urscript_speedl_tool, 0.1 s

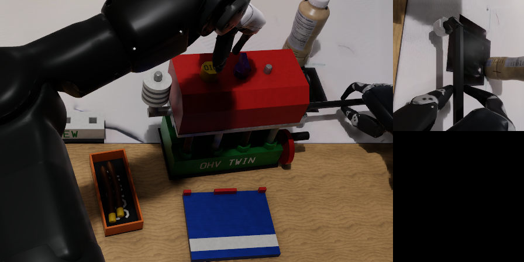R 411 701 651, -48 67 56, -17 -70 70, 11, tips -1 97 169, -1 133 177, -14 100 120, -32 100 119, -50 103 119. L 128 501 527, 0 100 0, 52 0 85, 41, tips -1 94 166, -5 149 175, 7 102 116, 26 106 115, 44 111 111. Camera 759, 13 78 61, 99 -16 0

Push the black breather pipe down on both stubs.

speedl(in_tool([0.062, 0.011, -0.104, 0.01, 0.03, -0.07]), a=5) # right
rq_move(255) # right
set_thumb([0.000, 0.000, 0.000]) # right
set_index([0.000, 0.000, 0.000]) # right
set_middle([0.000, 0.000, 0.000]) # right
set_ring([0.000, 0.000, 0.000]) # right
set_little([0.000, 0.000, 0.000]) # right
speedl(in_tool([0.021, -0.056, 0.004, -0.02, -0.01, 0.06]), a=5) # left
rq_move(122) # left
set_thumb([0.000, 0.000, 0.000]) # left
set_index([-0.001, 0.010, 0.001]) # left
set_middle([0.000, 0.000, 0.000]) # left
set_ring([0.000, 0.000, 0.000]) # left
set_little([0.000, 0.000, 0.000]) # left
